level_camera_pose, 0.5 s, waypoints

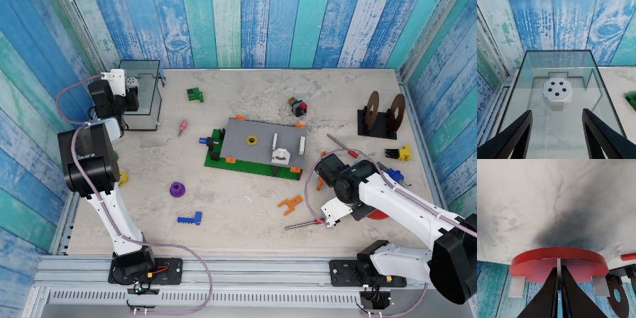R 327 864 349, 45 87 21, -44 1 90, 3. L -380 819 735, 2 38 93, 100 0 -2, 49. Camera 949, -1 87 49, 100 2 0
R582716337545587521456501590003 L405705434502538593600500498049

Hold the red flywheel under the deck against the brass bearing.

R567694351535575557450464579000 L432691426530557577595491469049
